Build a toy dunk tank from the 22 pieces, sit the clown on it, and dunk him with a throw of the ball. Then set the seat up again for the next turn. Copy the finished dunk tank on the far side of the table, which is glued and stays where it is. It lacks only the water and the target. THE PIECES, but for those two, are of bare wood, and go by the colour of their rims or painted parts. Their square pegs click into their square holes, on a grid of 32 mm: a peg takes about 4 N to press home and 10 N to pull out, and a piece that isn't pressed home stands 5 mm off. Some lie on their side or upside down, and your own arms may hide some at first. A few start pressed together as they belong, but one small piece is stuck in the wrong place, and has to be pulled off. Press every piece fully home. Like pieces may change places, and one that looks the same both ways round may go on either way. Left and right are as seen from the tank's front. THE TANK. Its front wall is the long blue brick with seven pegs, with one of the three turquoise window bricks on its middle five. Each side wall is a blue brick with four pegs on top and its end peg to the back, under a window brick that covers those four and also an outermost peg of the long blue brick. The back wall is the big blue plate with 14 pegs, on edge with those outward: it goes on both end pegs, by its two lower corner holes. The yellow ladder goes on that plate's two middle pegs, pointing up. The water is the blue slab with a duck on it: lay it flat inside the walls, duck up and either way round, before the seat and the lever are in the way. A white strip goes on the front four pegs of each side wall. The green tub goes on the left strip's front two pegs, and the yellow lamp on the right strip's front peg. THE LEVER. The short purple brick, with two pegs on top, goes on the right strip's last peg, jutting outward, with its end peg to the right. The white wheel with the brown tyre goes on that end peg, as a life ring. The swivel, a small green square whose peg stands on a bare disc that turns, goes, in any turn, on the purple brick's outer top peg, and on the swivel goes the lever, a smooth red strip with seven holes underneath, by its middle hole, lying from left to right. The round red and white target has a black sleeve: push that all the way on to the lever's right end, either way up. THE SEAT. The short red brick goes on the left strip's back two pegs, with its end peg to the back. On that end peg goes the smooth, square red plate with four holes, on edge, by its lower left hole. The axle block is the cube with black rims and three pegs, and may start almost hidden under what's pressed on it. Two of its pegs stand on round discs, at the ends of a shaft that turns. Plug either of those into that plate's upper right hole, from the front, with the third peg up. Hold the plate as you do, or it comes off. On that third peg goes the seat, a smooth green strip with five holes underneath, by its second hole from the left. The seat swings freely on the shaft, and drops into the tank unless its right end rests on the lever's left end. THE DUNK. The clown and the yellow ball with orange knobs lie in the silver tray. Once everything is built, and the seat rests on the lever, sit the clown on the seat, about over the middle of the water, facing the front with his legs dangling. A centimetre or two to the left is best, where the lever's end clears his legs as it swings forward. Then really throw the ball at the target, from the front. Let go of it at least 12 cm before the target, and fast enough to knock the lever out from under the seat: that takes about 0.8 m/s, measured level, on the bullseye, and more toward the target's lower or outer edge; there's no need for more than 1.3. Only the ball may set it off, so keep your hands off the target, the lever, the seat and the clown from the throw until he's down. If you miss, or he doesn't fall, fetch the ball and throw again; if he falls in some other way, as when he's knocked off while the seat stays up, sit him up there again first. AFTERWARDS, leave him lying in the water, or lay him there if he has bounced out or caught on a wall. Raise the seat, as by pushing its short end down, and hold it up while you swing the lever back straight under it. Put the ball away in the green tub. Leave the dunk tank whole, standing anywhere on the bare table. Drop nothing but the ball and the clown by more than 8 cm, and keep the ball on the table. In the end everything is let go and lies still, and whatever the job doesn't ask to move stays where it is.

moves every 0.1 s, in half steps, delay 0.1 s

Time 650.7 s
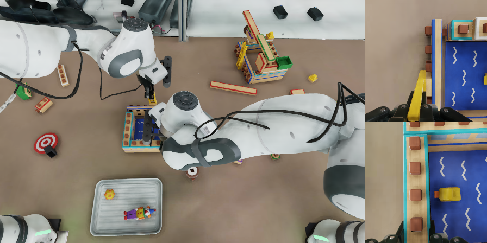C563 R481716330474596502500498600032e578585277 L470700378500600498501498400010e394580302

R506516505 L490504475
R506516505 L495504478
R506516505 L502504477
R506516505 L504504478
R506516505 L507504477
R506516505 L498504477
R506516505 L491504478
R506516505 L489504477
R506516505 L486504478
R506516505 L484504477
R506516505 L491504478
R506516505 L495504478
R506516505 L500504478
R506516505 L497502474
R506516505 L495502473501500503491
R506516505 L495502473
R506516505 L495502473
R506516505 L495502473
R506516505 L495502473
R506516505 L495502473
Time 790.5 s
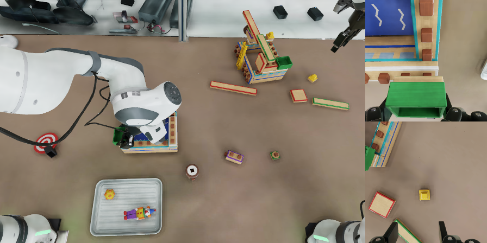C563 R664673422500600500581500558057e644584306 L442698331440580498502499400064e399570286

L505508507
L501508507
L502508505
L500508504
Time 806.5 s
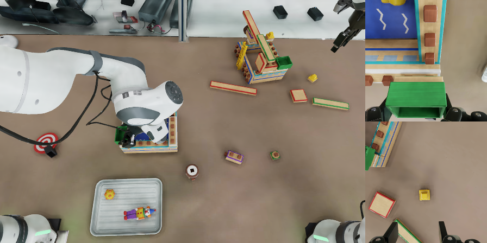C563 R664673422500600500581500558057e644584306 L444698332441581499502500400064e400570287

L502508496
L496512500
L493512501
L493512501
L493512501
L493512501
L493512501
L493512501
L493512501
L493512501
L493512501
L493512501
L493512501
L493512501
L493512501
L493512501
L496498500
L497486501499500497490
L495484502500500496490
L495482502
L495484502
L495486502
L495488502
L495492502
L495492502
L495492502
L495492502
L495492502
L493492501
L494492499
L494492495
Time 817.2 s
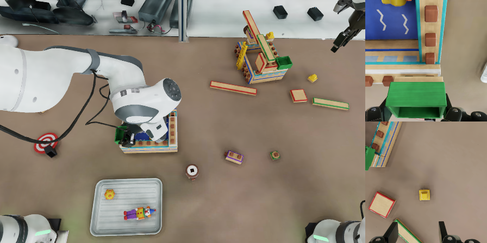C563 R664673422500600500581500558057e644584306 L444698332442582497503499400064e399570287

L496512500
L496512500
L496512500
L496512500
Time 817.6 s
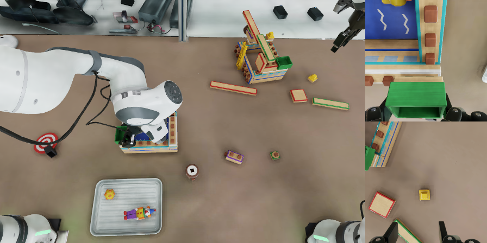C563 R664673422500600500581500558057e644584306 L444698332442581499502500400064e399570287

L496512500
L496512500
L496512500
L496512500
L497496501499500502490
L500482500500500504490
L497484501500500509490
L496484503498500513490
L497484507500500513490
L498484513501498516490
L500484513501498512490
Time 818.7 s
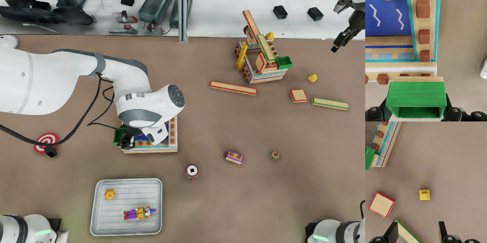C563 R664673422500600500581500558057e644584306 L443698331437578499501499400064e400571287

L503484512501498507490
L505484513
L505486513
L505486513
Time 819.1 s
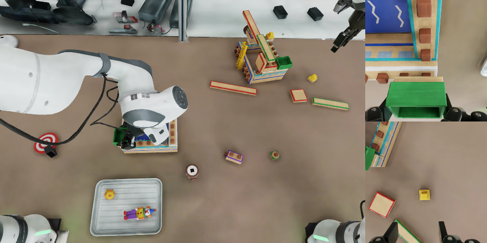C563 R664673422500600500581500558057e644584306 L442698331435576498502500400064e402573289

L504486511
L504486511
L504486511
L504484511
L504486511
L504486511
L503486508
L503484508
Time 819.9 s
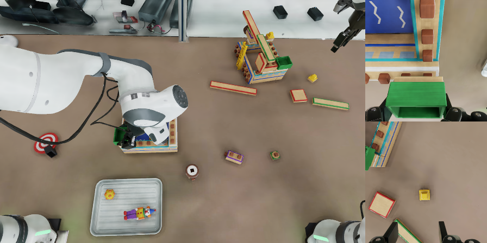C563 R664673422500600500581500558057e644584306 L443698331435576498502500400064e402573289

L503484508
L501484507
L501486507
L501486507
L501486507
L501486507
L501484507
L501486507
L502490505
L501492503
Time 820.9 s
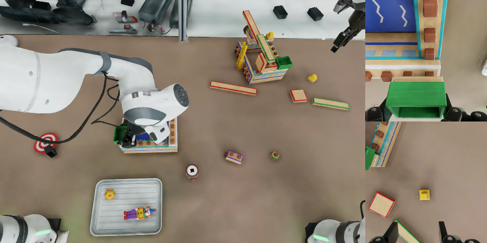C563 R664673422500600500581500558057e644584306 L443697332435576498503500400064e402573289

L499494502
L499494502
L499494502
L499494502
L499494502
L499494502
L499496502
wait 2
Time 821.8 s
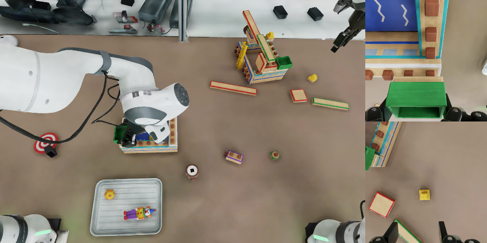C563 R664673422500600500581500558057e644584306 L443696332434575498503500400064e402573289

hold
L500502500499502497490
L497508501500502496490
L497508501
L498508499
L498508499
L498508499
L498508499
L498508499
L496506498
L495504497
L493500497
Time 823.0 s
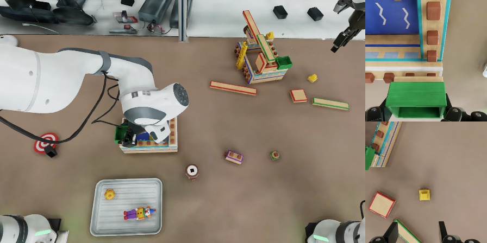C563 R664673422500600500581500558057e644584306 L443697333435576499502500400064e402573289

L494498499
L496496500
L496496500
L496496500
L496488500
L496480500
L496482500502500501490
L496486498
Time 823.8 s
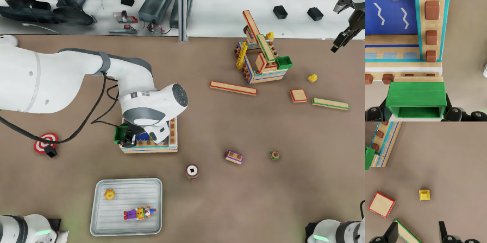C563 R664673422500600500581500558057e644584306 L443697333436576499502500400064e402573289

L495492496
L495496496
L497496496
L499494497
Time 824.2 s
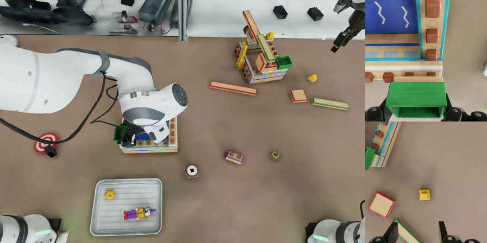C563 R664673422500600500581500558057e644584306 L443697333435576499502500400064e402573289

L499494497
L501494498
L501494498
L500494500
L501494498
L501494498
L501494498
L501494498
L501494498
L501494498
L501494498
L501498498
L501504498
L499510497
L500514496499498502490
L502514496
L504514497
L504514497
L503514499
L504514497
L503514499
L503514499
L503514499
L503514499
L503514499
L503512499
L503512499
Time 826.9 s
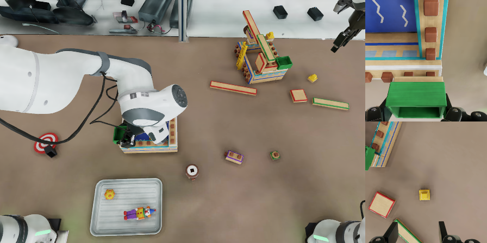C563 R664673422500600500581500558057e644584306 L442698332435576499501500400064e402573288

L504510500
L504508500
L504506500
L504506500
L504506500
L504506500
L504506500
L504506500
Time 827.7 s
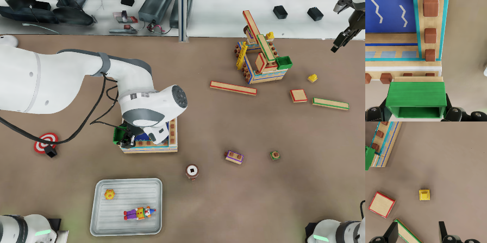C563 R664673422500600500581500558057e644584306 L442698332435576499502500400064e402573289

L504506500
L504506500
L504502500
L504500500
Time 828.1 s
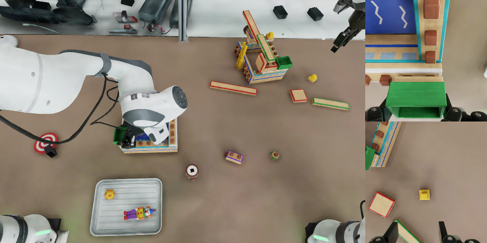C563 R664673422500600500581500558057e644584306 L442699332435576499502500400064e402573289

L504498500
L504498500
L504498500
L504498500
L504498500
L504498500
L504498500
L504498500
L504508500
L507518499498500495490
